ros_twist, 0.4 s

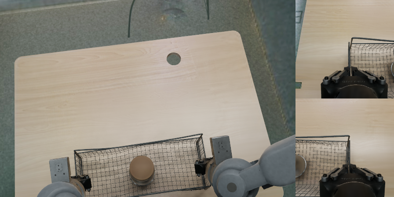R 303 -139 88, 36 0 -93, 0 -100 0, 6. L 305 221 90, 36 1 -93, 1 -100 0, 6. Camera 109 51 1117, 37 -5 -93, -14 -99 0

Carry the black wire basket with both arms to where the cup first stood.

right_twist: {linear: {x: -0.007, y: 0.001, z: -0.031}, angular: {x: 0.00, y: 0.00, z: 0.00}}
right_gripper: {position: 0.000}
left_twist: {linear: {x: -0.005, y: 0.002, z: -0.031}, angular: {x: 0.00, y: 0.01, z: -0.04}}
left_gripper: {position: 0.000}
